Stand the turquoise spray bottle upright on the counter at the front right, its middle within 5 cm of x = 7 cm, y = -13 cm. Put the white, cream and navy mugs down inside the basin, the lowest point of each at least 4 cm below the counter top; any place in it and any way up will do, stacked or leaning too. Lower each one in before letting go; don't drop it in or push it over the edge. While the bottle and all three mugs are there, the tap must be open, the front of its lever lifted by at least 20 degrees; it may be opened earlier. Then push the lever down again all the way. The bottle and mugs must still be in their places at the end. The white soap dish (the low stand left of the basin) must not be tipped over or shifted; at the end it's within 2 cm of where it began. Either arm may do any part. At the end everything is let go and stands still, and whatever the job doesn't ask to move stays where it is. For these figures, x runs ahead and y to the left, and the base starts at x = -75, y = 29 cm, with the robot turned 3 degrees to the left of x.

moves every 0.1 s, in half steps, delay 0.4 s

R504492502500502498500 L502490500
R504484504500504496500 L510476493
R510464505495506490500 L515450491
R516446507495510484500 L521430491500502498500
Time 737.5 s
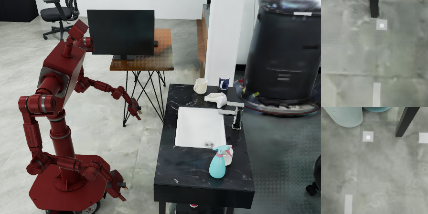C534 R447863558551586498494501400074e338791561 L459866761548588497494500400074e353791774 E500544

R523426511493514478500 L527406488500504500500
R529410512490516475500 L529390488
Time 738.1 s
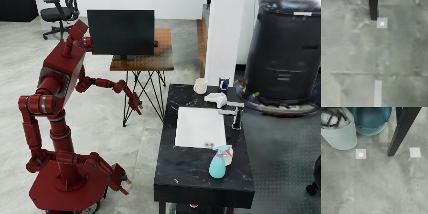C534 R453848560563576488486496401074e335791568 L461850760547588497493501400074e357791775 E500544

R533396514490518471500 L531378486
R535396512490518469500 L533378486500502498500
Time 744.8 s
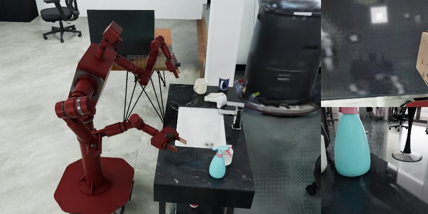C534 R527767558577500437437500423074e402785598 L532760742544589493482501402057e476761757 E500544

B520498499
B520498499
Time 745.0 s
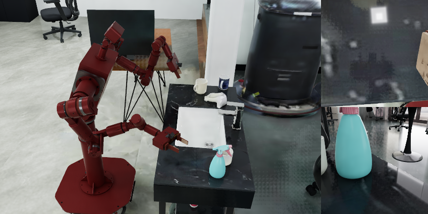C534 R530767557577500437437500423074e404785597 L535760741544589493482501402057e479761756 E500544

B520498499
B520498498
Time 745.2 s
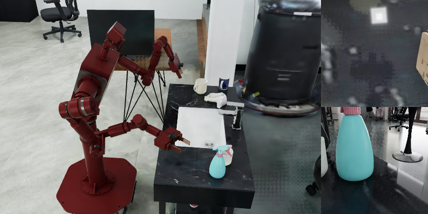C534 R532767557577500437437500423074e407785597 L537760741544589493482501402057e481761756 E500544

B519498498
B519498498
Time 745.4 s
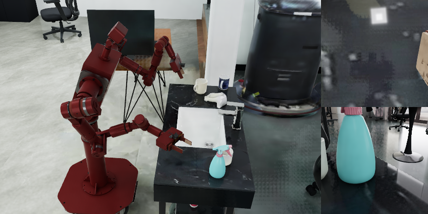C534 R534767556577500436436500423074e409785597 L540760740544589493482501402057e484761755 E500544

B519498498
B519497499
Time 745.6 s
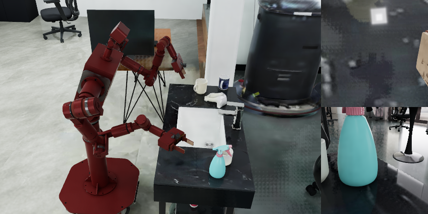C534 R537767556577500436436500423074e412785596 L542760740544589493482501402057e487761755 E500544

B519497499
B519497498
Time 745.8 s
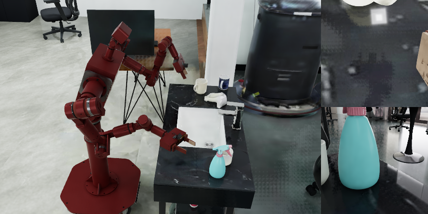C534 R539767555577500436436500423074e414785596 L545760739544589492482501402057e489761754 E500544

B520498498
B520498498
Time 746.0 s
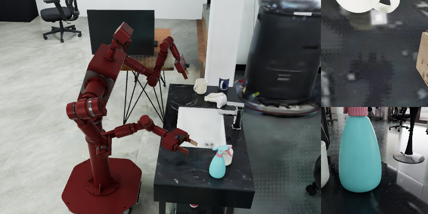C534 R541767554577500436436500423074e416785595 L548760738544589492482501402057e492761753 E500544

B520498498
B520498499
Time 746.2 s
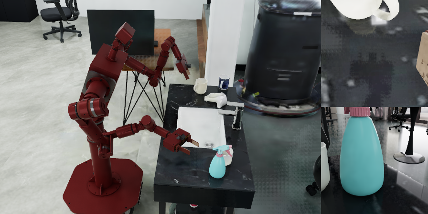C534 R544767554577500436436500423074e419785595 L550760738544589492481501402057e495761753 E500544

B519498499
B519498498
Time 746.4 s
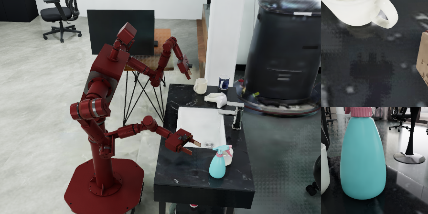C534 R546767553577500436436500423074e421785594 L553760737544589492481501402057e497761752 E500544

B519498498
B519498498
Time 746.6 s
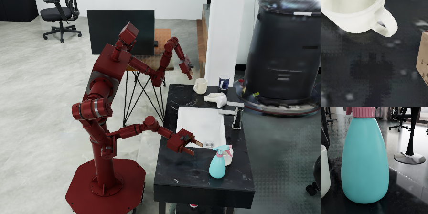C534 R549767552577500436436500423074e424785594 L555760736544589492481501402057e500761752 E500544

B519498499
B519498499
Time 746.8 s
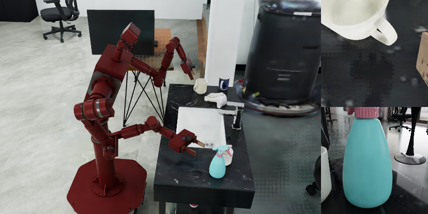C534 R551767552577500436436500423074e426785593 L558760736544589492481501402057e502761751 E500544

B520498498
B520498498
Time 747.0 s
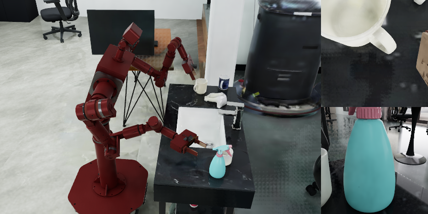C534 R553767551577500436436500423074e428785593 L560760735544589492481501402057e505761750 E500544

B515498499
B510498499
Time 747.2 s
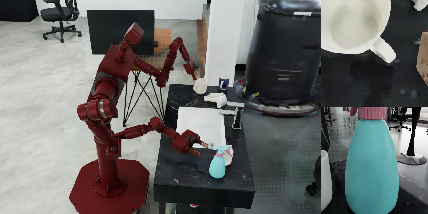C534 R556767550576500436436500424074e431785592 L563760734544589492481501402057e508761750 E500544

hold
hold
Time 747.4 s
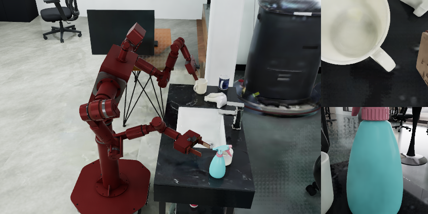C534 R558767550576500435435500424074e433785592 L566760734544589492481501402057e510761749 E500544

hold
hold
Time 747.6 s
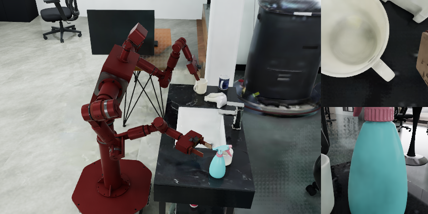C534 R560767549576500435435500424074e435785591 L568760733544589492481501402057e512761749 E500544

R507502489 L509508491500502502491
R516504480 L516516484500502504491
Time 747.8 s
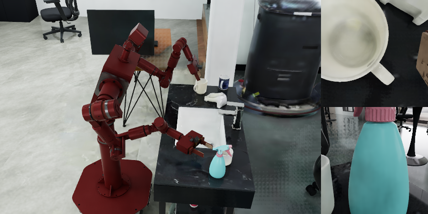C534 R560767549576500435435500424074e436785591 L569760733544589492480501402057e513761749 E500544

R529506465e537518446 L520534482501502506485
R539506454500502500500e549520431 L522546480501502506487
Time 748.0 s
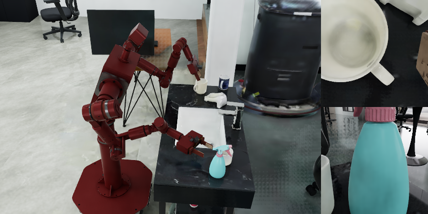C534 R561767549576500435435500424074e436785591 L569760733544589492480501402057e513761748 E500544

R545502453 L515552486501502506492
R546498459 L507554493503502506495
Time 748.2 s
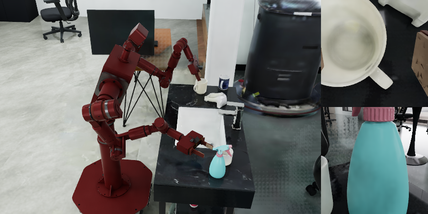C534 R561767547576500435435500424074e437785590 L570761732543590492480500402050e513762748 E500544

R535498468 L504546498503502506495
R526498475e530504461 L502536500
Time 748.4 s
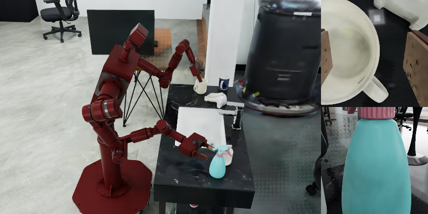C534 R565768543576500435435500424074e441787585 L573764729542590491479500402039e513762748 E500544

R513500489500500500460e517504468 L500518500500500502468
R504498496498500500460 L498506500500500502469
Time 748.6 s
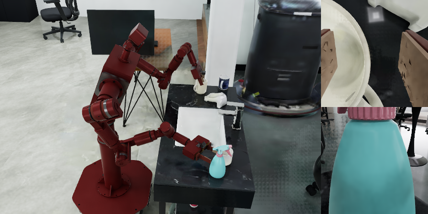C534 R570768539576500434434500424074e446787580 L574770728540591491478500402034e511764748 E500544

R500500500500500500460 L500500500500500500492
R500500500500500500460 L500500500500500500492
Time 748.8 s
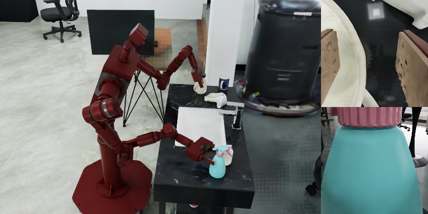C534 R573768536575500434434500425074e449787578 L574774727538592491477500403031e509766748 E500544

R500500500500500500460 L500500500500500500492
R496486500 L500490500
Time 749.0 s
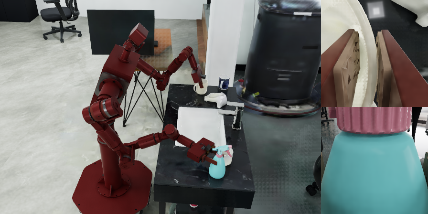C534 R574768534575500434434500425057e451788574 L574776728538592492478500403008e508767748 E500544

R494472501 L500480498
R488470501 L493460493
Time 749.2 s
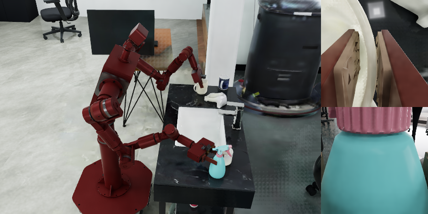C534 R574768534576500434434499424057e451788574 L574776728538592492477501403008e508767748 E500544

R482474502e495504488 L491444487
R488486501e498506480 L493454487
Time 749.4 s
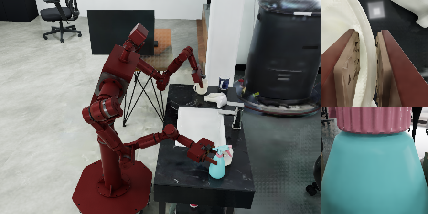C534 R574767534576500434434499424057e451788574 L574776728538592492477501403008e509766748 E500544

R496496498 L493470489
L495486494
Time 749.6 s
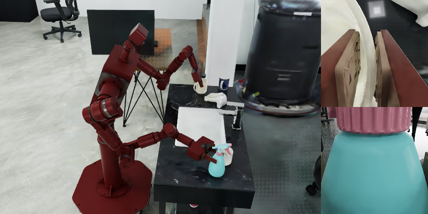C534 R573764535576500434434499424057e451787575 L574773728537593492478501402008e510765748 E500544

L500496498
hold
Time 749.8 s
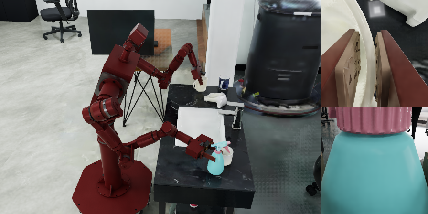C534 R571762535575500434434500425057e450788574 L573768726537593492478501402008e513762746 E500544

hold
R488500501500502500490 L495500486
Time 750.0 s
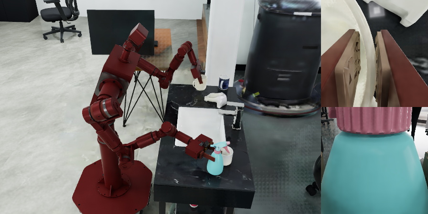C534 R571762535575501434434500425057e450788573 L572766726537593492478501402008e514761745 E500544

R476498500500504500490 L489500475
R446500502500510500490 L476498444500502502493
